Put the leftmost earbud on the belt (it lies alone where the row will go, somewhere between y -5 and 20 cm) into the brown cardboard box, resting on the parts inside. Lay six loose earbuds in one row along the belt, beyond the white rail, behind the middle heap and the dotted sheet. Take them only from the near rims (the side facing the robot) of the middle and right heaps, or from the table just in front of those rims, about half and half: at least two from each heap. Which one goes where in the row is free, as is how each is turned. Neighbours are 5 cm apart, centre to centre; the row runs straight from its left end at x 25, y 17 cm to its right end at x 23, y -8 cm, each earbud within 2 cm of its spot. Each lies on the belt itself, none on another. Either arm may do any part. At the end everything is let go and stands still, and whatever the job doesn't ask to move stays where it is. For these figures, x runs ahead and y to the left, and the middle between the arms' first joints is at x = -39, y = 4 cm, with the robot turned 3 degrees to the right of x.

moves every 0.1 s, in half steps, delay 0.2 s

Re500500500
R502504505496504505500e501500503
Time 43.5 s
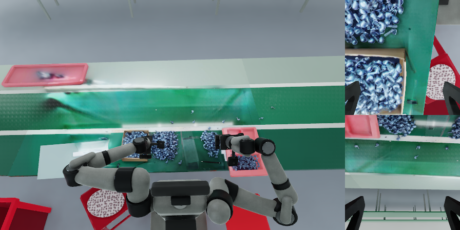C557 R561721350496583556400500493089e606717268 L456774355501600501501501400090e401687299

R502506511495506509500e502500505
R500508517492508514500e503500510
R500508522491510518500e504502512
R503510527488512519500e504502517
R503512533488514521500e506500519
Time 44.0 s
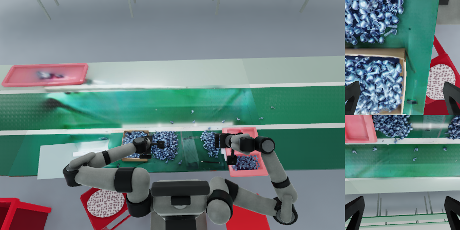C557 R560723352492585553400493496089e607717269 L456774355501600501501501400090e401687299

R503512537488516525500e506500519
R502516539485518529500e506500519
R501520543482522530500e506500524
R502522546481524529500e505498526
R501524548481524529500e505498526
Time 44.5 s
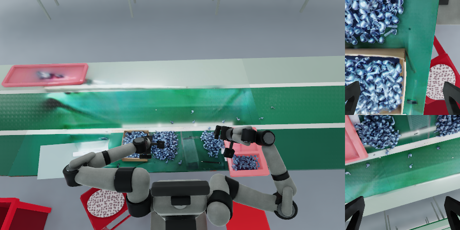C557 R559727360480588542404473511089e608717274 L456774355501600501501501400090e401687299

R502530550479526528500e505496527
R502536550479526526500e505496527
R502538550477528526500e505494527
R503542548476530525500e505494527
R504548546477530521500e503492527
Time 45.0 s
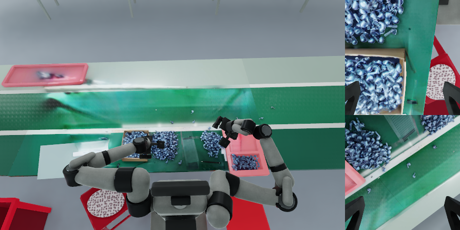C557 R559737371465589530419455538089e609717280 L456774355501600501501501400090e401687299

R503554542476530519500e503492525
R506560536475532516500e502492524
R507562533475532514500e500490522
R507564526477532510500e500490522
R508570518476530508500e501488520
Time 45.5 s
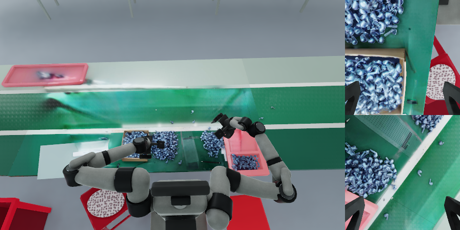C557 R558752380455587520442455568089e610715287 L456774355501600501501501400090e401687299

R511572511477528504500e499488519
R516574504476528502500e498488516
R514570497477528498500e499488515
R514570490480526497500e498488512
R515568484481524495500e498488512
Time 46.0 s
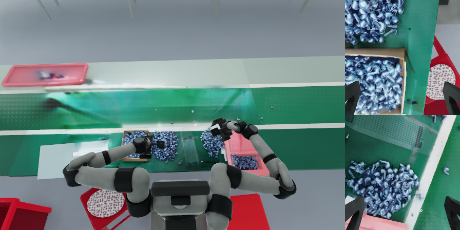C557 R559771382454588511464470588089e610713291 L456774355501600501501501400090e401687299

R519566479481522493500e498488510
R519558477484520492500e498488510
R519552477485518490500e497488507
R522548476485516488500e497490507
R519540477489512489500e499492504
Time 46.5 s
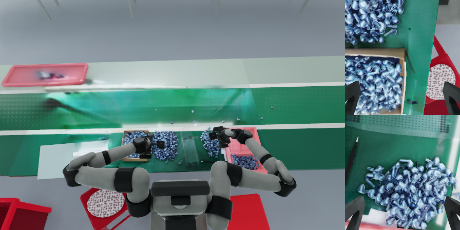C557 R562788375459591503481488597089e609710293 L456774355501600501501501400090e401687299

R516532480492510493500e499492504
R513528482494510493500e499494502
R514522486496508494500e499496502
R509512493e499498502
R506506496e499500502
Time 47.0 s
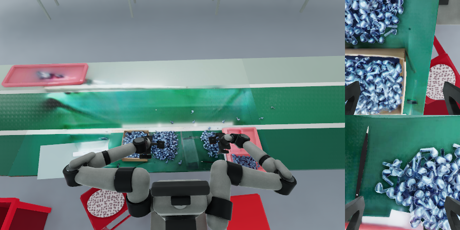C557 R565797369465594498490498599089e609708294 L456774355501600501501501400090e401687299

R504504500
R504504500
R504504500
R504504500
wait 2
R490506488498510499495 L509508521500500500495
R478508474499520497495 L519516541500500500495
R468512466496522499492 L529522558500500500492
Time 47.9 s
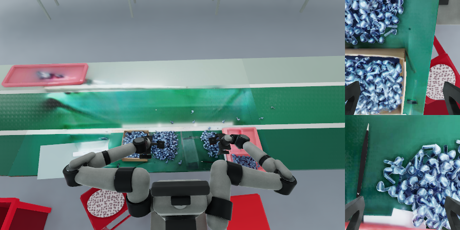C557 R566798369467594499492498600088e609707294 L456774355501600501501501400089e402688301

R476516472496522500492 L532526561500500500492
R484516479498524499492 L535528560500502500492
R486528480498522499492 L535526560500502500492e535530554
R482538480497518501492 L536526563501500498492
R483544483497520501492 L537522567501500498492
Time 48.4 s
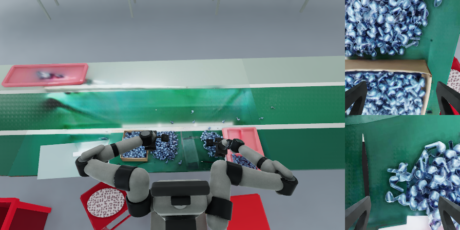C557 R563801365470595506512498599073e609707293 L462780369500600501502501400074e407696312

R485528488497512503492 L540520564500500496492
R490510492497504503492 L538522564500496496492
R496500499497500501492 L534526558500494496492
R498498499499500502492 L536526556500484487492
R496498499499500502492e497490507 L538524559501476481492
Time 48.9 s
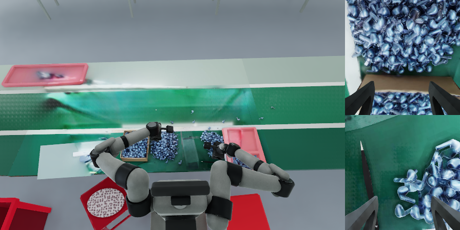C557 R560808362471595508522499598057e608712293 L469786385502600501505501400057e417705323

R497500497497500501492 L533524553501470479492
R497496503501500503492 L533528542500468478494
R497496507501500503492 L533526538501468479500
R497502497499500502492 L528524538503468480500
R499502497498500499492 L529522537506470479500
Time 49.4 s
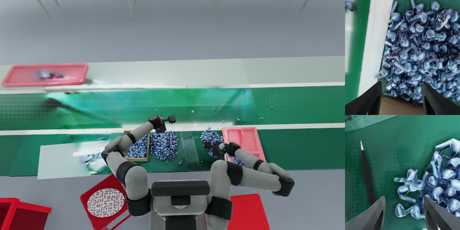C557 R560807362471595507522499598041e608711293 L476790401517598507527502404043e425716328

R500502496498500499492 L527522536506470479500
R501500498500500500492 L526522533505470481500
R503502499500500500495 L528520534505468481500
L530518535507468481500
L530518535509470482500
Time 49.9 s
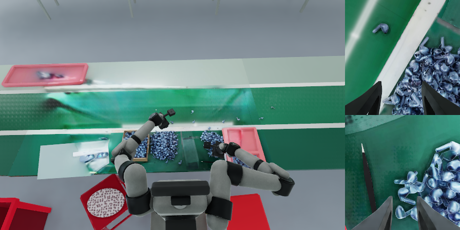C557 R560807362470595507522500598026e608711293 L482793412529593521553502415043e432729328

L531522537511470483500
L530522539512470481500
L533524542511470483500
Re498490506 L533522542512474485500
Re497490507 L528516528508482490500
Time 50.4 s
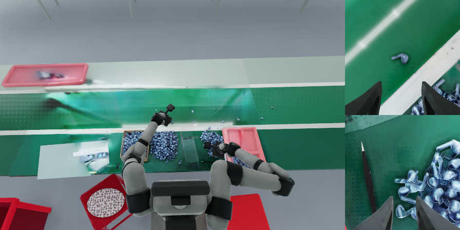C557 R560808362470595507522500598025e608711293 L487796424534585540575501434043e443741327

R502496507 L519522518504488495500
R501494509 L509526516505490498500
L506528513503492497500
L507524509501494496500
L503518508
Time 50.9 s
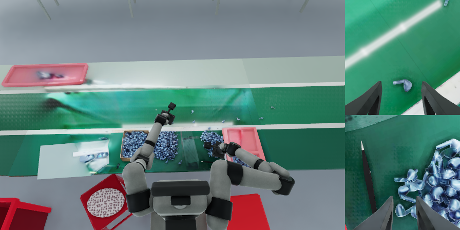C557 R560807362470595507522500598025e608709294 L492800430534580550583500444043e453745327

L504512506503496499500
L503512508
L502514507502496501500
L502514505502496501500
L503508508
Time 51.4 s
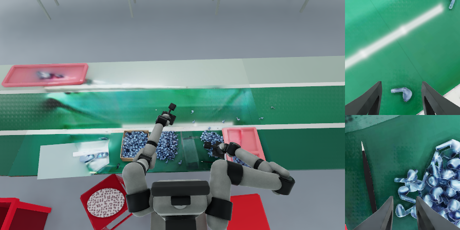C557 R560807362470595507522500598025e608709294 L493804432533579552585499447043e456745328

L501508503
L498506499
hold
hold
hold
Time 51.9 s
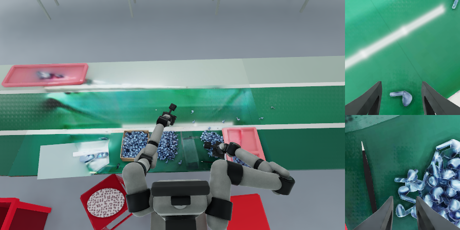C557 R560807362470595507522500598025e608710294 L493805433533578553585499448043e458746328

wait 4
R498520499 L498512489500484500495
R496536500 L496524477500470500495
R496530499 L505526474499480497492
R496520494 L510530478497488497494
R501514498 L503522486499488497500
R502514501 L506520489499488497500
R501512498 L507520488500492496500
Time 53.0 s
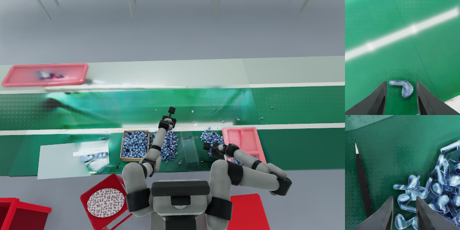C557 R559812362470595507523500597025e607714294 L492810430522578558593502463032e462751323

R501510498 L505518493
R503508497 L502518494
R501508496 L503514497
R501508496 L503512497
R501506498 L501512496
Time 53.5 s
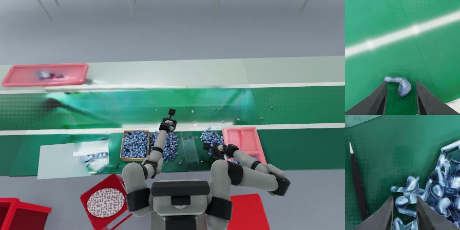C557 R559814363470595508523499597025e607716294 L492814429520578560594500467032e464752322

R503508497 L501512496
R503508499 L501514496
R503508497499498497495 L501510496498500499495
R501504496499498497495 L500508496497500501495
R502504494498498499492 L501508496497500501492
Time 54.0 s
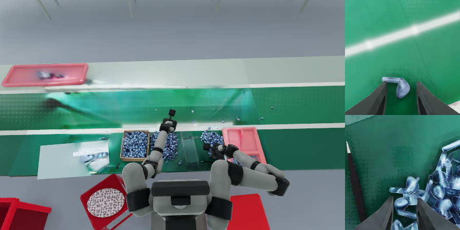C557 R559815363470595508523499597024e606717294 L493816429521577560595500467031e464752322

R502502494498500499492 L503506497498500499492
R503502497499500497493 L500506496498500499492
R503502497501500498494 L500506496498500499492
R503502499501500498495 L501504496500500500493
R503502499500500500495 L501504496500500500494
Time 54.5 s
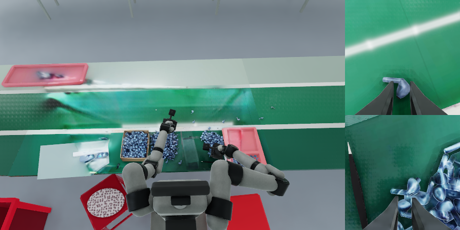C557 R559815363470595507522499598014e606717294 L493816429520577560595500468016e465752322

R501502498500500500506 L501504496498500499495
L500506496498500499495
L501504498500500500495
L501504498500500500506
L501504496
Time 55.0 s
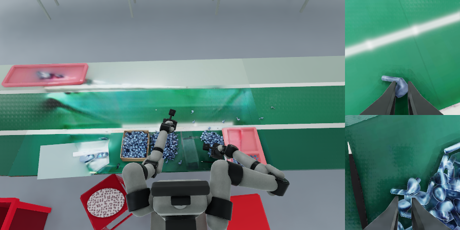C557 R559815363470595507522499598014e606717294 L493816429521577560595500468013e465752322

L500504496
L499504497
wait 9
R501490498 L499498497
R501480498 L499490497
R501464503 L496482499
R496450509 L499474502
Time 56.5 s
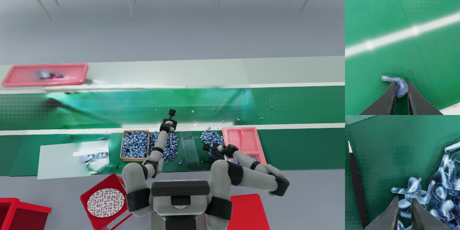C557 R560815362470595507522500598014e606716294 L493816429520577560595500468013e465752322

R485444533502506501500 L500460506
R476446551503510503500 L499448508
R463458565503512508500 L490442503502508501500
R455470568503512510500 L482442496499518502500
R465484549501510509500 L481454499499514502500
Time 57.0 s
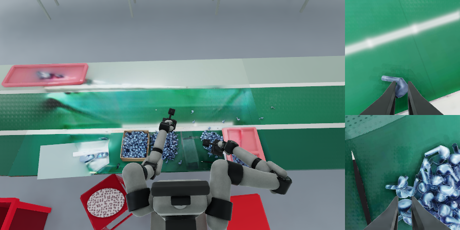C557 R557806367470595509526499596014e607713296 L492810427521579558595499467013e462753320

R468490550502512507500 L470448499499520504500
R466490562502516507500 L472444489497530503500
R469488554503512508500 L467448496500522504500
R466484556505512508500 L463458497500522506500
R470490563504516506500 L469462486496530505500
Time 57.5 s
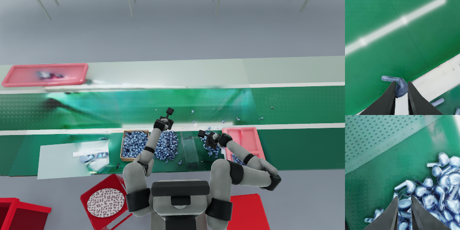C557 R549804380465593513537501593014e601723302 L487803422529582549587498450013e450751320

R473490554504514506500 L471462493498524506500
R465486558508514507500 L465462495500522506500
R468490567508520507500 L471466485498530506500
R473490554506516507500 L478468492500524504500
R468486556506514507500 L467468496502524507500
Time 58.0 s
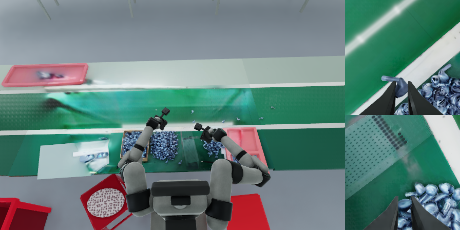C557 R542804392463591520549501587014e594731307 L479799416535586537575498434013e436744321

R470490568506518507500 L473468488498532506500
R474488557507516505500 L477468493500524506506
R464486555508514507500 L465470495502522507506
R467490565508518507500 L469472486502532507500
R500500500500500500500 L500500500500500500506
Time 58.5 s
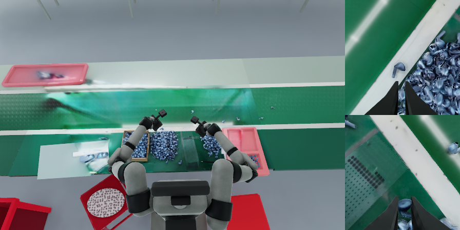C557 R535804404461588528560501580014e585738314 L472797411538589526559498419006e425736321

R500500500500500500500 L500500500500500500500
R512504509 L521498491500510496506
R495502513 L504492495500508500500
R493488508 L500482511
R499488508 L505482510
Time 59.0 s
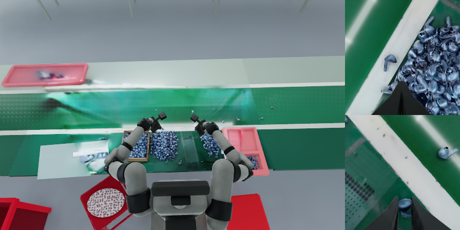C557 R534806407462587530564501577014e582741316 L470799407540590519551496414000e422733320

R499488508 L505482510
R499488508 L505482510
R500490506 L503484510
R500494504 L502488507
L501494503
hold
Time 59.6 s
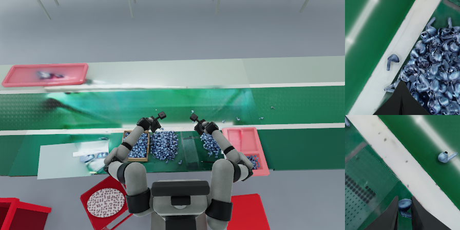C557 R533804408462587531564501577014e581741316 L470797408540589520551497414000e422732320

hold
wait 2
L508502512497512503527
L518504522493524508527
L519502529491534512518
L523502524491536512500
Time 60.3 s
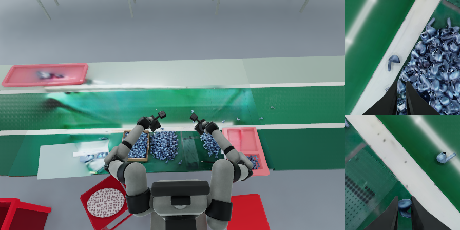C557 R534804408462587531564500577014e581741316 L470797410540590517548495412017e424731322

L516508521492536514500
L513516516492536514500
L512512509495522509500
L509512504496512505500
L504516501499510504500
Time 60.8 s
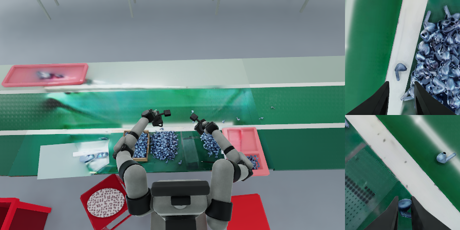C557 R534804408462587531564500577014e581741316 L474799415533594500522492403027e434723333

L500522500497510503500
L501518498497508503500
L503514499499508504500
L501512503499508504500
L499514502499508504500
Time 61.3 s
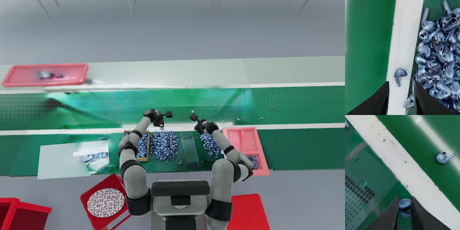C557 R534804408462587531564500577014e581741316 L475803415530595495514490401027e440723335

L500512500499506504500
L503506499
hold
hold
L496504499
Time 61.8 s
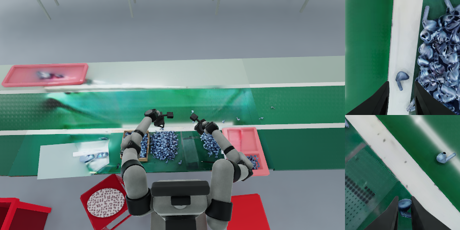C557 R534804408462587531564500577014e581741316 L476805415528596493510490401027e443723336

L496504499
hold
hold
hold
hold
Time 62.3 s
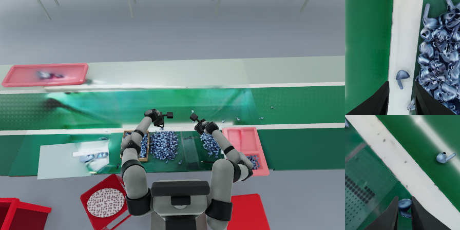C557 R534804408462587531564500577014e581741316 L475805415527596493510490401027e443723336

hold
L497518497
L496534494
L497538492497498501500
L500538489
L505528493
L505520498
L503520497
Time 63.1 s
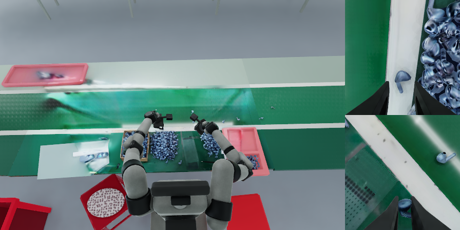C557 R534804408462587531564500577014e581741316 L474811415526596492510489401027e446724337

L501520496
L501518496
L503514497
L503514497
L501516496
